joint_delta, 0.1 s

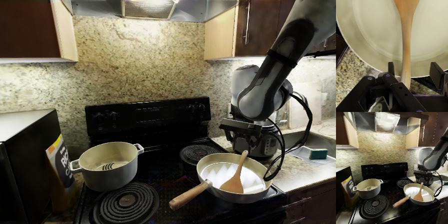R joints -22 -6 7 -156 -25 158 73, 417 -125 195, 10 -21 -97, 90 43 0, 55. Camera -4 434 534, 86 -44 -26, -46 -89 -3

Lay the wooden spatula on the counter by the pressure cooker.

R478579498515405558570494
